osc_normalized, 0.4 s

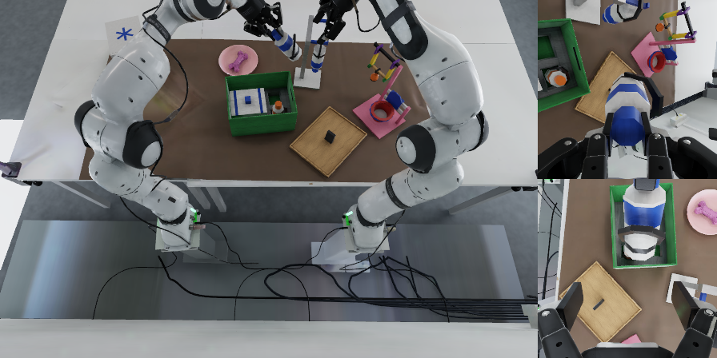R 443 -132 506, -4 44 -90, 100 8 -1, 86. L 453 -6 490, 4 -60 -80, -6 -80 59, 29. Camera -310 20 1193, 36 -1 -93, 1 -100 1

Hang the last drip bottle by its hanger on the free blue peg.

[-0.006, 0.080, 0.000, 0.000, 0.000, 0.000, -0.95, -0.011, -0.012, 0.030, -0.024, 0.060, 0.088, 1.00]
